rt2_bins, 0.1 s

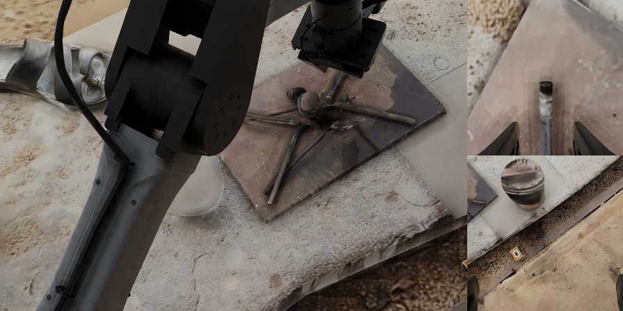R 274 -276 395, 44 -1 -90, -2 -100 1, 98. L 494 22 33, 15 -5 -99, -29 -96 0, 40. Camera -1 -3 701, 45 19 -87, 17 -98 -13

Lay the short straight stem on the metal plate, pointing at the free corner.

0 128 128 128 128 128 128 0 122 133 143 128 126 128 57
